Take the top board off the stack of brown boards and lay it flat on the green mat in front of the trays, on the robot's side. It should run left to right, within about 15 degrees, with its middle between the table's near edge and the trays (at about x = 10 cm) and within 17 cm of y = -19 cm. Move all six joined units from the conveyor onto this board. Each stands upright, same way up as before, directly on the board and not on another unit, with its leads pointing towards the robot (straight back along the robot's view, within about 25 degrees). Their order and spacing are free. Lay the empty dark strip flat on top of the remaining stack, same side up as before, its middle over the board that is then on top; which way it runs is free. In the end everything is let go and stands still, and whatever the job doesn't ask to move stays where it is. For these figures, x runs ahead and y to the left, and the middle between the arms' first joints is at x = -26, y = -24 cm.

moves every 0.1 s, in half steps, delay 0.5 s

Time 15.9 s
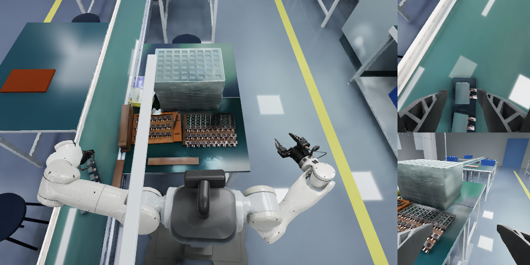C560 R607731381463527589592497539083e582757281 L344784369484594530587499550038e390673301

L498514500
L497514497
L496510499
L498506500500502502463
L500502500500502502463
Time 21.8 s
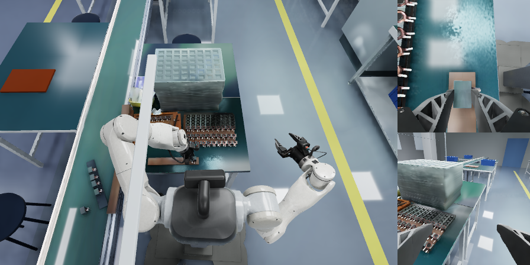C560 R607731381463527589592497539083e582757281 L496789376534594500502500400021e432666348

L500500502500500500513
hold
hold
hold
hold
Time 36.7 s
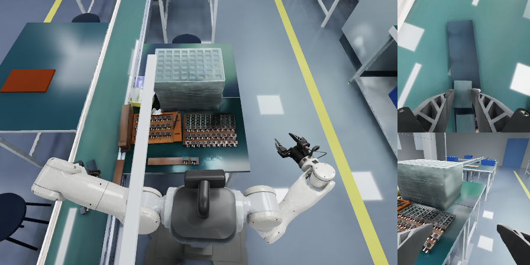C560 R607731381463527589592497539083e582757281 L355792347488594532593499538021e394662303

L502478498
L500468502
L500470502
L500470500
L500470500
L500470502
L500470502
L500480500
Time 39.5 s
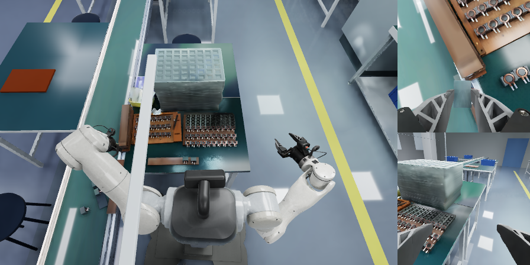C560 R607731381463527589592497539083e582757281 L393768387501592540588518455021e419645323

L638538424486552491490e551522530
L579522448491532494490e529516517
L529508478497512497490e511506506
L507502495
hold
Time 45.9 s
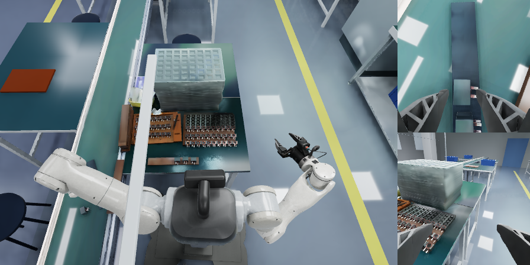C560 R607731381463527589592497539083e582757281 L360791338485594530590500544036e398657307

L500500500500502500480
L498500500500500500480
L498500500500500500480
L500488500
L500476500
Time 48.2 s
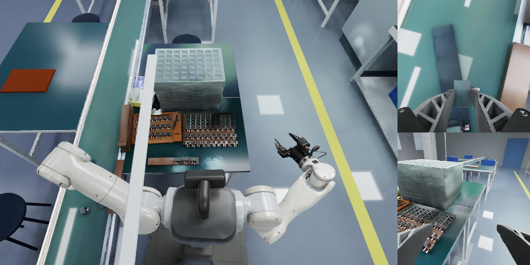C560 R607731381463527589592497539083e582757281 L366782348490594533597502524021e405650311

L698518548497596497490e550512560
L694520522497594497490e551514556
L684522500495588495490e547516549
L663520485495576495490e542518542
L634516476497562495490e536516532
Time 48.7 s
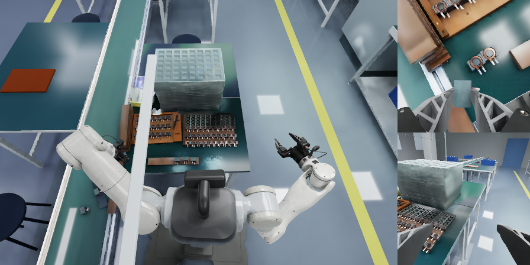C560 R607731381463527589592497539083e582757281 L403780375513595529584505446021e415649325

L601512477497546495490e527514524
L559508482499528496490e515510514
L522502495500510498490e505504505
L505500497
hold
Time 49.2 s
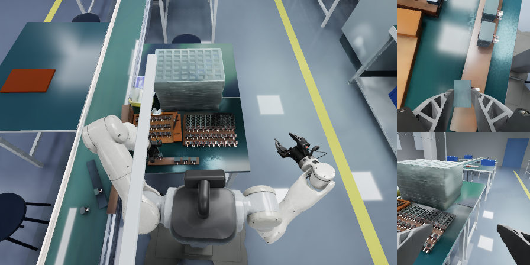C560 R607731381463527589592497539083e582757281 L449785378531595507520501402021e427653338

hold
hold
hold
L502510500
L502520500
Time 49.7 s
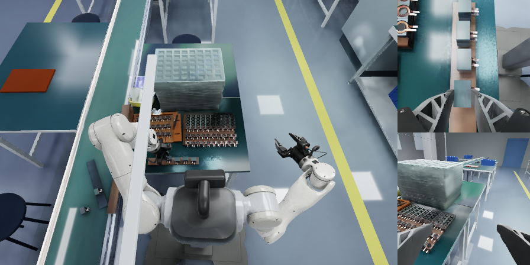C560 R607731381463527589592497539083e582757281 L460786375534594501503500400021e430654341

L500524500
L500516502
L500512502
L502506502500502500517
L502502500500502500517
L500500500500500498513
hold
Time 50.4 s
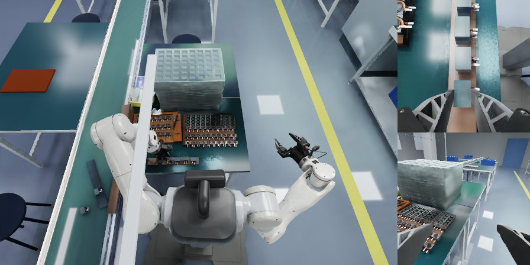C560 R607731381463527589592497539083e582757281 L460790375534594501503500400021e430657342

hold
hold
hold
L500490500
L500478500
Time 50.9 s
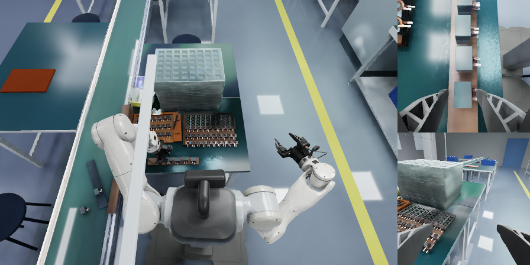C560 R607731381463527589592497539083e582757281 L460791376534594501503500400036e430657343

L500470500
L498470498
L498470498
L500474500
L500486500
L498496498
hold
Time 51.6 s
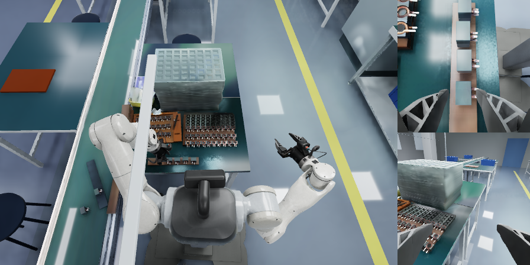C560 R607731381463527589592497539083e582757281 L460786376534594501503500400036e430655341

hold
hold
hold
L491498502500496502500e498498498
L468496505500484502500e492494492
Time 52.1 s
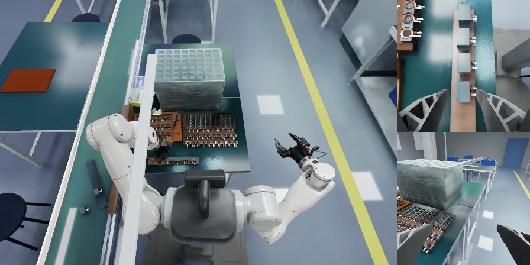C560 R607731381463527589592497539083e582757281 L460782376534594501503500400036e430651338

L438494511502468500500e482490482
L407490514504454501500e473488474
L381486511504442501500e467486466
L361486500504432501500e460486458
L345488486504422501500e455486451
L335490468504416501500e454488447
L334492447504414499500e455492443
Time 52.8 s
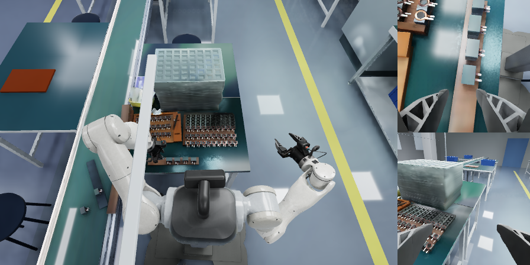C560 R607731381463527589592497539083e582757281 L450781377533594507520501402036e427650335

L338498425504412499500e456496441
L348506407502414498500e458502441
L368514391501418496500e459506444
L389520381499422496500e463510447
L412522380499428496500e470510452
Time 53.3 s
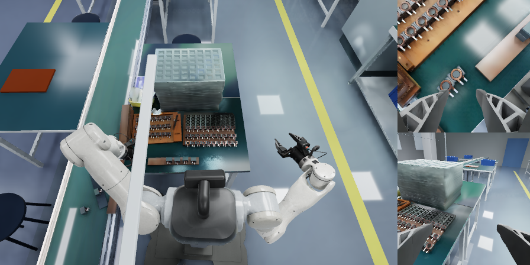C560 R607731381463527589592497539083e582757281 L411778373519594530579503439036e416647323

L434524389497438497500e474512459
L456522404497452497500e479512467
L473518427497466497500e485508476
L485510458498480500500e493506486
L495504487500492500500e497502495
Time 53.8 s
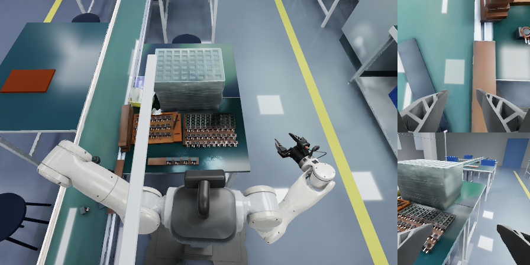C560 R607731381463527589592497539083e582757281 L375781346494593536599501513036e405648309

hold
hold
hold
hold
L498510500
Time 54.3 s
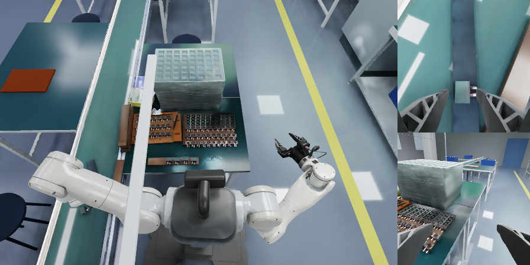C560 R607731381463527589592497539083e582757281 L366786327485594530589500545036e401650302

L500522500
L500526500
L498522502
L498514502
L498510502
L498510500
L498506500500502500464
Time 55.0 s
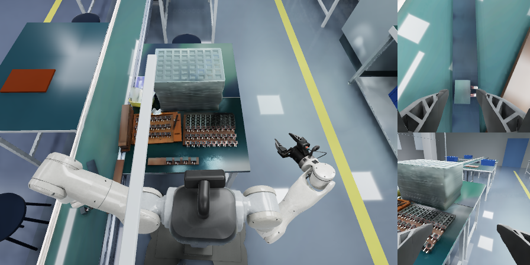C560 R607731381463527589592497539083e582757281 L366789327485594530589500546036e399652302

L498500500500502500464
L500498502500500500479
L500500500500500500480
L500500500500500500480
hold
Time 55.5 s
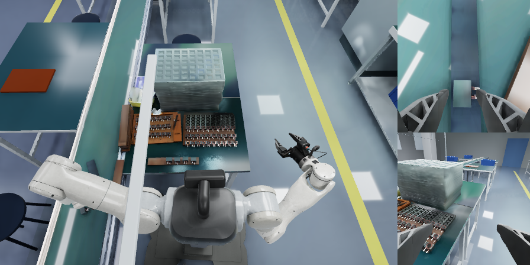C560 R607731381463527589592497539083e582757281 L366792327485594530589500546029e397655302

L500488500
L500476500
L500470502
L500472500
L500472500
L502474498
L502486500
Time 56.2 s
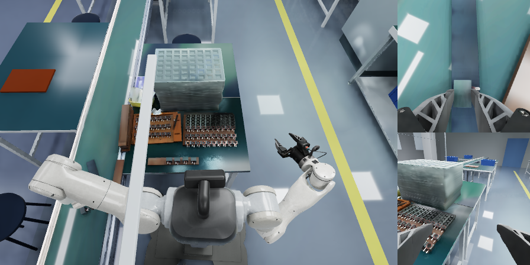C560 R607731381463527589592497539083e582757281 L366791327485594531589500545021e398654302

hold
hold
hold
L503498507500504500490e502498502
L510494527502516502490e506498510
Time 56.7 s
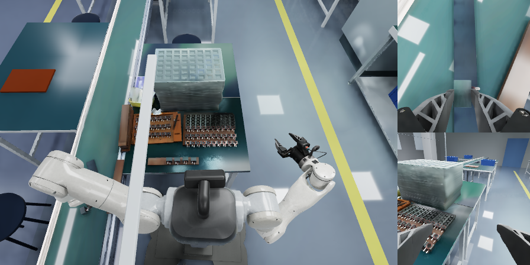C560 R607731381463527589592497539083e582757281 L366784327485594531589500545021e402649302

L520490556502532502490e510496521
L535488582502546502490e514496530
L548486599501558504490e518496537
L569486607501568504490e523496544
L588490610501576504490e526500551
L608496606499584504490e529504555
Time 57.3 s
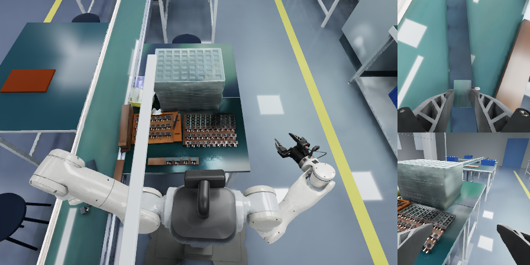C560 R607731381463527589592497539083e582757281 L368783331487594532593500537021e403648304

L624502595498588502490e530508558
L638508580498588502490e532512558
L644514562498586500490e535514557
L646518544497584497490e533518554
L637518528496578499490e532520550
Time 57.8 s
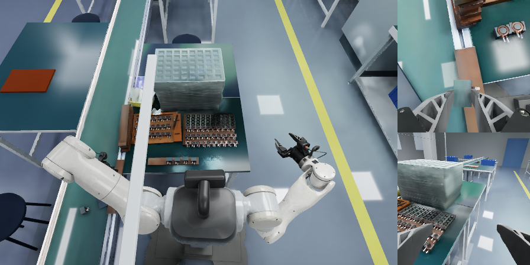C560 R607731381463527589592497539083e582757281 L386780357506594535597503476021e409647314

L625518517498572500490e531520544
L609516508498562498490e526520539
L590514501498550498490e522518529
L566510500498536498490e516514522
L539506500500520498490e510510512
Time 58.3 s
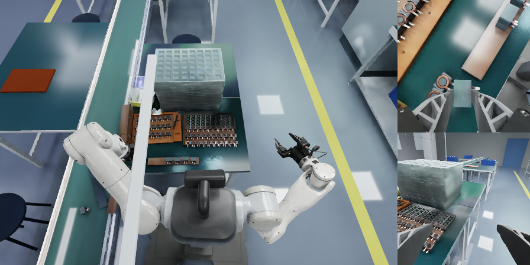C560 R607731381463527589592497539083e582757281 L423783374528594517549501413021e417651329

L514502501500508498490e503504505
hold
hold
hold
hold
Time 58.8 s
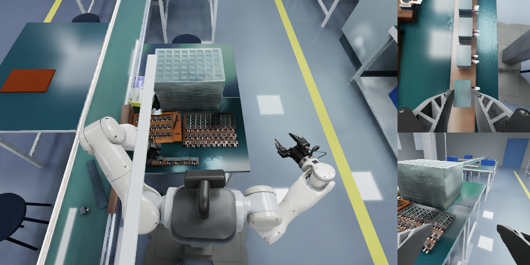C560 R607731381463527589592497539083e582757281 L447786375534594501505500400021e423655337

L500510500
L500520500
L500522500
L502516502
L502510502
L500506502502500500517
L500502502502500500517
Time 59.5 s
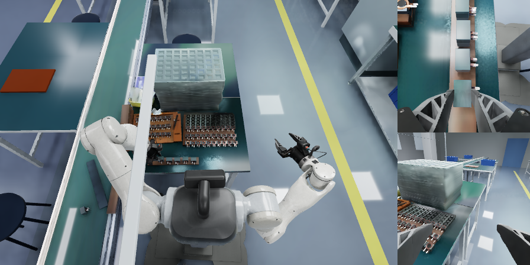C560 R607731381463527589592497539083e582757281 L448788375534594500502499400021e423656338

L500500498500500500513
hold
hold
hold
hold
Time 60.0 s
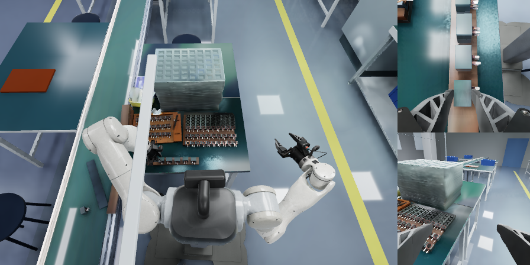C560 R607731381463527589592497539083e582757281 L448791375534594501502500400029e423659340

L500488500
L500476500
L500472500
L500472500
L500472500
L500474500
L498486500
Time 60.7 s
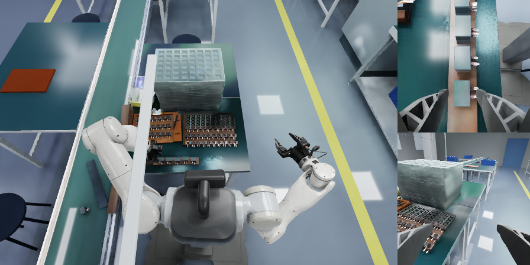C560 R607731381463527589592497539083e582757281 L448789375534594501502500400036e423657339

L498496500
hold
hold
hold
L494500501500496500500e498498498
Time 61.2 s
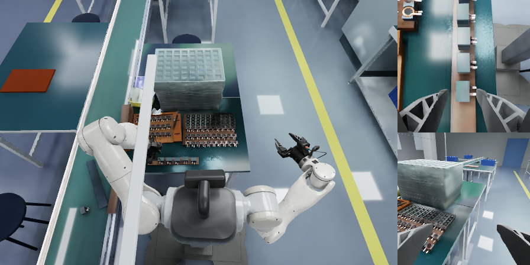C560 R607731381463527589592497539083e582757281 L448783375534594501502500400036e423652335

L473496502500488502500e493496492
L444492504502478502500e487492485
L417490504501466504500e481488475
L395486501503456505500e474488468
L376482495505448503500e470486461
L360482484505442503500e467486454
L351484469503436503500e464490449
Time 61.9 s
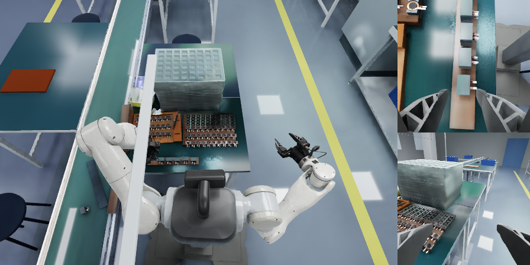C560 R607731381463527589592497539083e582757281 L444782375533594503509500400036e422651334

L346484454506432501500e463492445
L348488436506428501500e462494440
L354492419506426499500e462498438
L364500402505428497500e464502439
L377508389505430497500e466508441
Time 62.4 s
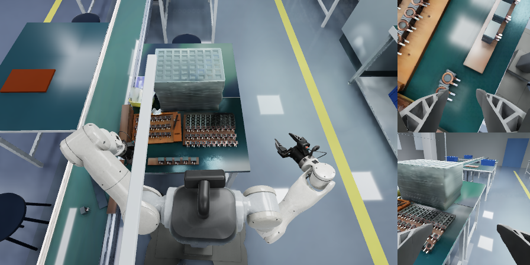C560 R607731381463527589592497539083e582757281 L413778373525595519553503415036e415648324

L395514381503432497500e470510442
L413520374501434496500e471514445
L430526374500438498500e474516449
L447528380498444498500e477518456
L465530390499452496500e480518461
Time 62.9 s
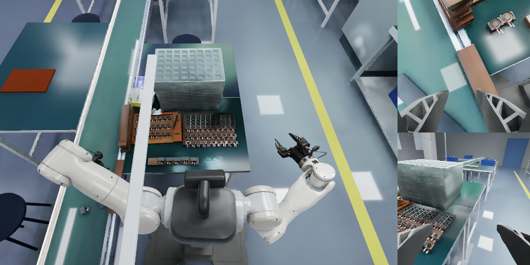C560 R607731381463527589592497539083e582757281 L375777351507593535594505467036e405648308

L474528402499460496500e483518467
L483522420498468498500e487516475
L490514444498478498500e491510484
L495510468498488500500e496506491
L496504489e499502496
